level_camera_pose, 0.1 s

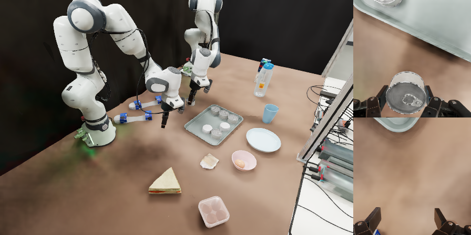R -76 746 857, -20 98 0, -7 -1 -100, 88. L 98 716 1045, -17 98 6, -32 0 -95, 64. Camera 801, 0 64 77, 100 0 0
R481687464480598500493499400088 L525679511483598506468500405064

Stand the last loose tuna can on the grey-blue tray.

R475685469483599500499500400087 L533681502481598508463500407025
